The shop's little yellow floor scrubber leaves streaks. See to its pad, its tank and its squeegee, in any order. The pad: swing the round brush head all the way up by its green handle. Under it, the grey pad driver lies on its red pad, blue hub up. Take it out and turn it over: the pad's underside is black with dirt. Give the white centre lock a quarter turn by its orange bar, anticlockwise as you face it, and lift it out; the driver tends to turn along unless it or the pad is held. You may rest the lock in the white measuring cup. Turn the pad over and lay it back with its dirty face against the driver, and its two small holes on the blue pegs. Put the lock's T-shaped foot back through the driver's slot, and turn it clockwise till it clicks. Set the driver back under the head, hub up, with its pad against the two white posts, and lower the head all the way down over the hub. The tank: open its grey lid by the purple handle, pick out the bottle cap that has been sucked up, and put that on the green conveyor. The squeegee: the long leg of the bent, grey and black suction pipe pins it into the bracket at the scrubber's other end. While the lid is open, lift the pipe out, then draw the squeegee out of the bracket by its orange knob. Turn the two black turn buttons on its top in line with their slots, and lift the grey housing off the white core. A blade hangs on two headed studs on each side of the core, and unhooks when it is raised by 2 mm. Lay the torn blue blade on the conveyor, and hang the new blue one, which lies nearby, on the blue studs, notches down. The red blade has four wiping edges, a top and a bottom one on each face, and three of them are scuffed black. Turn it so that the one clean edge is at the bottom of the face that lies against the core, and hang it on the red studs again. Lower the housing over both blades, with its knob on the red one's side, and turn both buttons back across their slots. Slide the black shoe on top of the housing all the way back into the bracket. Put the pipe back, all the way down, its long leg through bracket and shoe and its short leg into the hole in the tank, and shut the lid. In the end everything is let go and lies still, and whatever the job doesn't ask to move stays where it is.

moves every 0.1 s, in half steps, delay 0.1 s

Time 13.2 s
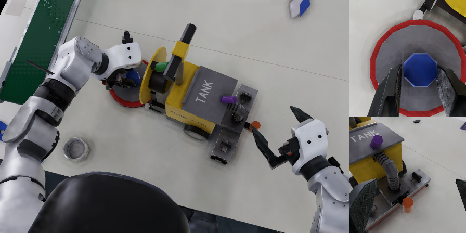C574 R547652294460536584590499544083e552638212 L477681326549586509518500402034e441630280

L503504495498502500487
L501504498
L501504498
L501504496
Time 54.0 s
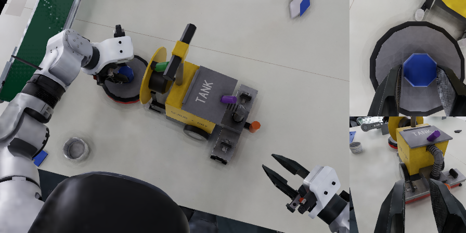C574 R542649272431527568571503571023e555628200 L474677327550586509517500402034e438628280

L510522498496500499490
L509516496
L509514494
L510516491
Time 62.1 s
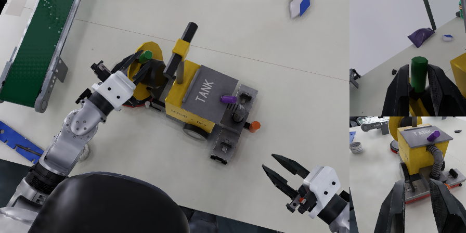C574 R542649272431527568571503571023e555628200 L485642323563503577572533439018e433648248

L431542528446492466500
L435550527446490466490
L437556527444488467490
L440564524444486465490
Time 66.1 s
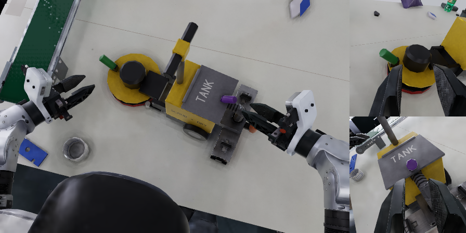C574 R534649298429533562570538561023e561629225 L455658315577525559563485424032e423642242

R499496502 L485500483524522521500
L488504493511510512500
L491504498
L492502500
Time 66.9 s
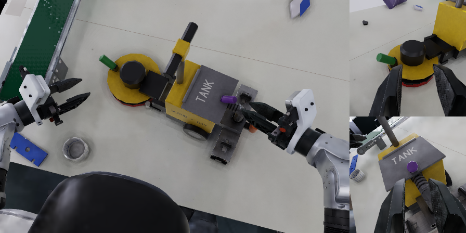C574 R534648298428532562570538561023e561629226 L454658312581526553555499417032e421641243

L494502501
hold
hold
hold
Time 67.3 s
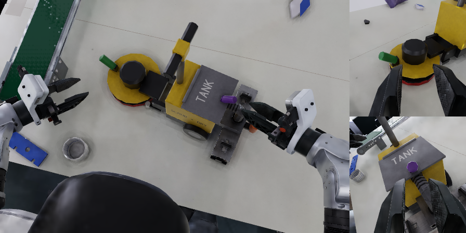C574 R534648298428532562570538561023e561630226 L453659313580526553556499417032e421641243

hold
R486504510
R475508517501500498500
R471514518
R477518514
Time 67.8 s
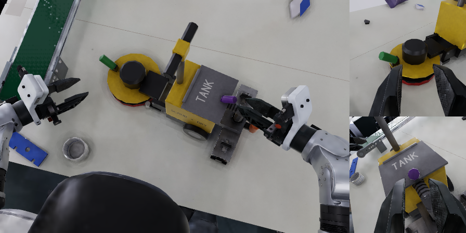C574 R531648300428531562569537562023e560631227 L453659313580526553556499417032e421641243

R483516513499500494500
R484516510
R487516507
R487514507
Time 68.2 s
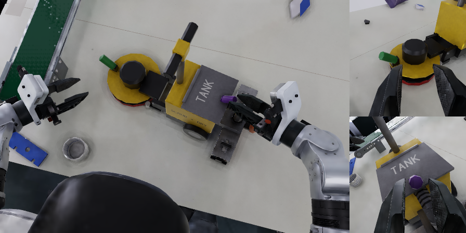C574 R528650303428531562570536562023e559632229 L453659313580526553556499417032e421641243

R489512507
R490514509
R493514506
R499512502
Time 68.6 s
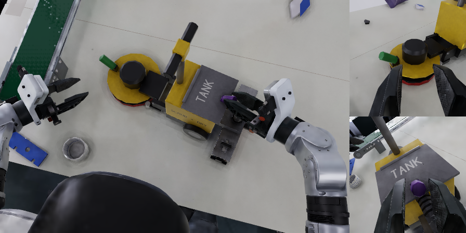C574 R526650304428531562570536562023e558633231 L453659313580526553556499417032e421641243

R500508500
R500508500500502498486
R500508500500502498486
R500508498500500498491
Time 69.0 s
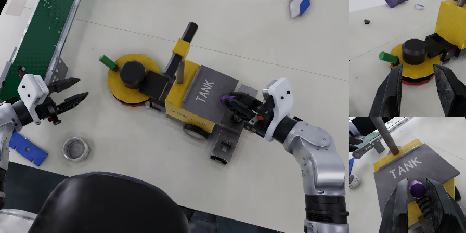C574 R526651305429531563570536562016e558633231 L453659313580526553556499417032e421641243

R499506496498500499495
R499506496498500499495
R500504498498500499495
R500504498498500499504
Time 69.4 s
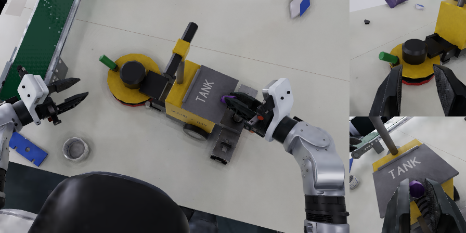C574 R526651305429531563570535561015e558633231 L453659313580526553556499417032e421641243

R499504496
R500504498
R500504498
R500504498
R500504498
R500504498
R500504498
R494488500504490483500
R488472503511482464500
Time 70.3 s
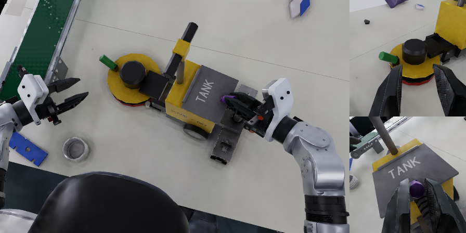C574 R526651305429534562571534562015e558631232 L453659313580526553556499417032e421641243

R479456505514474451500
R470448510514472451490
R460450514509472454490
R455454518504474458504
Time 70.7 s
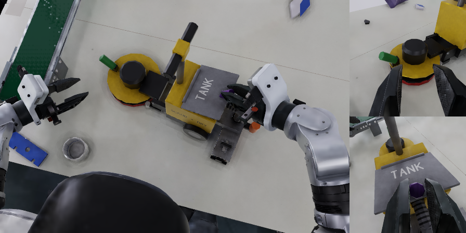C574 R522643306433551554566508575015e560624239 L453659313580526553556499417032e421641243

R451464519498478461500
R449474519492480463500
R448482522489482466500
R446488522486484469500
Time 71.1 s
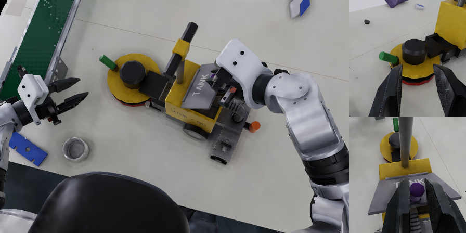C574 R513636310441567544556494583015e557614252 L453659313580526553556499417032e421641243

R454500520485488475500
R461502518487492481500
R478504510491496490514
R491504504495498495509
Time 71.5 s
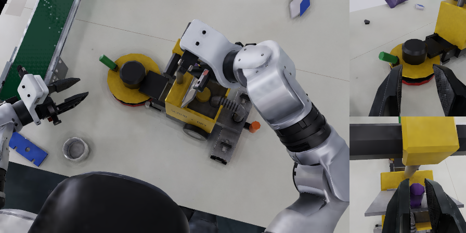C574 R506636313449578536550493587018e551608261 L453659313580526553556499417032e421641243

hold
R500490508
R498486509
R498486509
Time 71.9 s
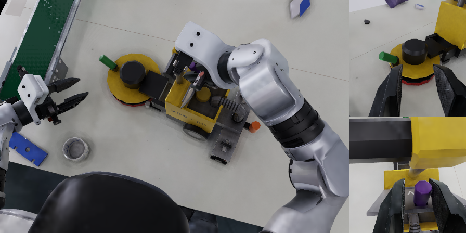C574 R506638312449580533549495587024e550607262 L453659313580526553556499417032e421641243

R511470501
R523454492
R537464482
R541482475
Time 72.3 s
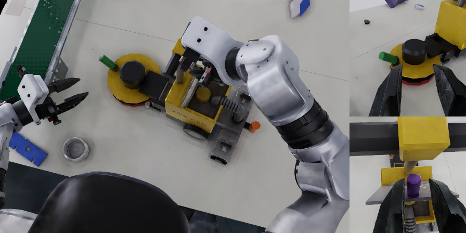C574 R511633312450579536550493586024e552606260 L453659313580526553556499417032e421641243

R534510479
R523528484
R504532493
R496526501
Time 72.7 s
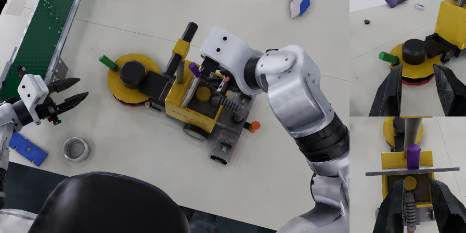C574 R516637308449579534550495587024e556607256 L453659313580526553556499417032e421641243

R484516508
R474510511
R472504513
R475502515
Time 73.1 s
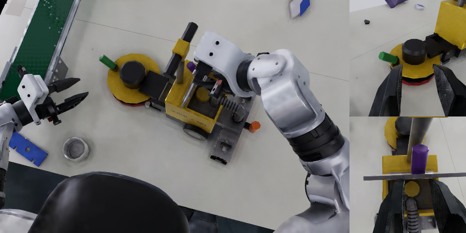C574 R512639309448578534548494587024e555609257 L453659313580526553556499417032e421641243

R486500510
R498502507
hold
hold
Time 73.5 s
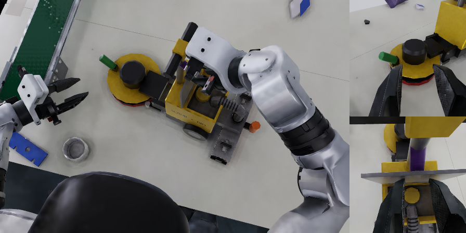C574 R510639311448578534549494587024e553609259 L453659313580526553556499417032e421641243

hold
hold
R520492491
R541484481
R555498465515512509500
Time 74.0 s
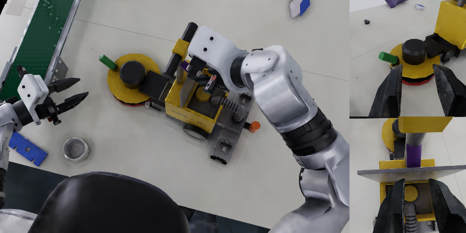C574 R514638310450579536550493586024e556610255 L453659313580526553556499417032e421641243

R551518456527522518500
R545526449545538522500
R536512456559548522500
R527504460562558517500
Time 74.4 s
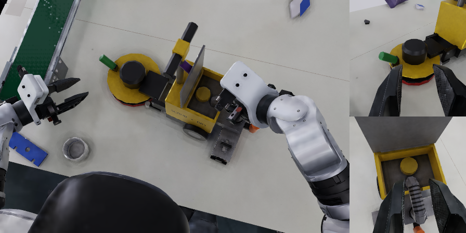C574 R523647302452569554566488574024e562618239 L453659313580526553556499417032e421641243

R529496468561566511500
R523494476554570509500
R525506475548574508500
R517514479542574512505
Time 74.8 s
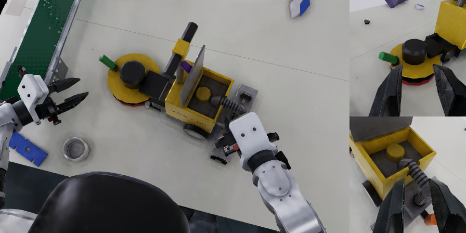C574 R529651295478544587591478534024e557633215 L453659313580526553556499417032e421641243

R510528475537572515505
R503538481536570520500
R497552480537566522500
R490552486536554520500
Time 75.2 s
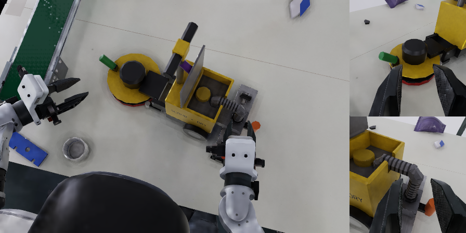C574 R533656294520522596598486483028e541644206 L453659313580526553556499417032e421641243

R484550487533544516500
R482534488519524510500
R483516490508508506500
R483504490
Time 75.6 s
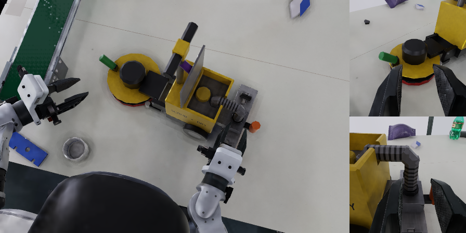C574 R534663293544507590590498456028e527649207 L453659313580526553556499417032e421641243

R483502492
R483504492
R482504492499494502500
R486502495
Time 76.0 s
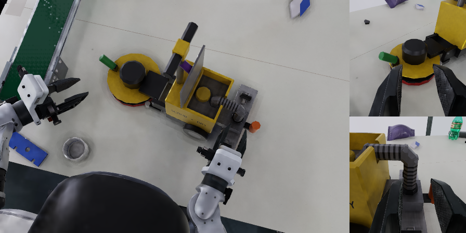C574 R533664292543508590590499457028e527649207 L453659313580526553556499417032e421641243

R491500496
R496498499
hold
hold
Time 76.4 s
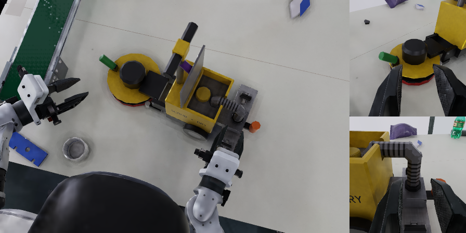C574 R532663292542508590591500458028e527649207 L453659313580526553556499417032e421641243

hold
hold
R508504515
R515504527500502502500
R519508534
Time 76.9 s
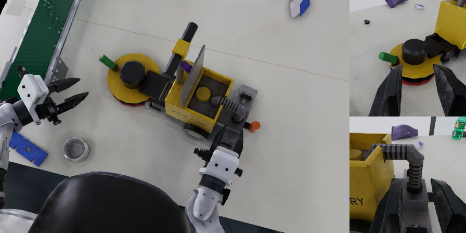C574 R532663294541506591591500459028e528649208 L453659313580526553556499417032e421641243

R518512520497504503500
R515510517
R515508517
R513506519
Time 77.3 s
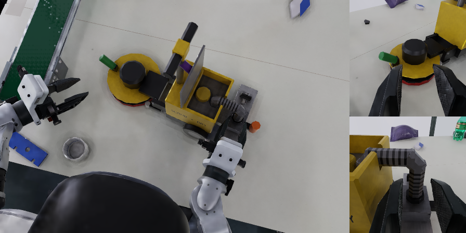C574 R534663297541507591591500459028e528650211 L453659313580526553556499417032e421641243

R513506517
R512506515
R513506517
R512506515
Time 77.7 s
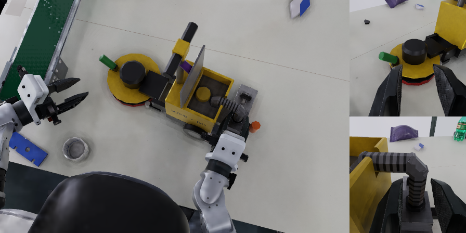C574 R535664301541507591591499459028e529650214 L453659313580526553556499417032e421641243

R511506510
R507504504
R505502503499502502480
R505502503499502502480
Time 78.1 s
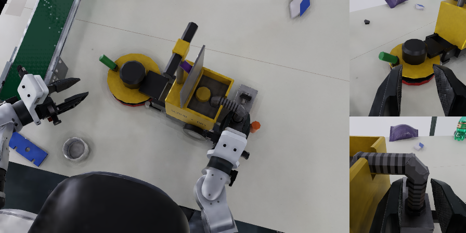C574 R536664301541508591591499459024e529651215 L453659313580526553556499417032e421641243

R505500503500502502488
R505500503500502502491
R502500501500502500491
R502500501500502500491
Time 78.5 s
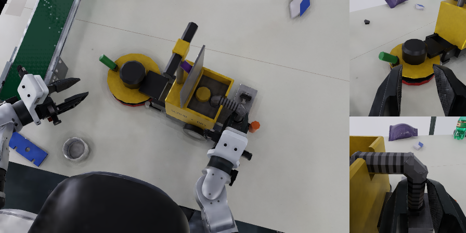C574 R536664302542509590591500458018e529651215 L453659313580526553556499417032e421641243

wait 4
R500488502
R500474502
R498456500
R498440500
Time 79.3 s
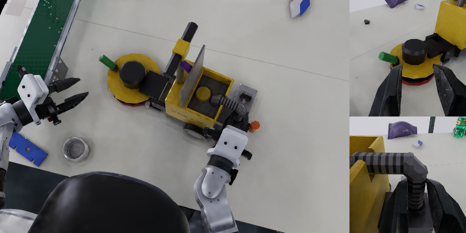C574 R536663302543511590590499457018e530651215 L453659313580526553556499417032e421641243

R503432497502498500490
R513438493494496500490
R552454476470490504490
R583474462446482508490
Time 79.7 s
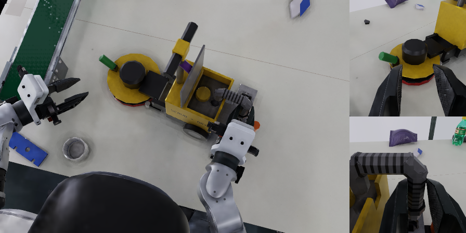C574 R538653301541513590591498459018e533649215 L453659313580526553556499417032e421641243

R603508449429472512490
R605532444420466517490
R604554440416466519490
R604568440414468520490
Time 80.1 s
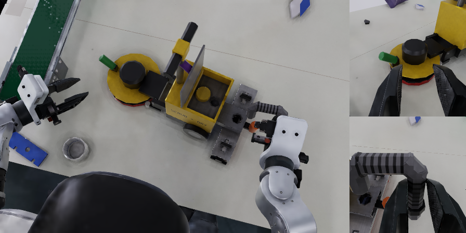C574 R558656293522557579598488482018e551638216 L453659313580526553556499417032e421641243

R600578439416472518490
R600582439415472514490
R599580435415472505490
R606578429415470497490
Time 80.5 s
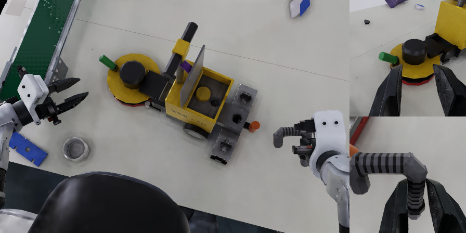C574 R572668284501590544599494509018e564621224 L453659313580526553556499417032e421641243

R595574420417468492490
R601566410419466484490
R578554426442474484490
R563542449464482487490
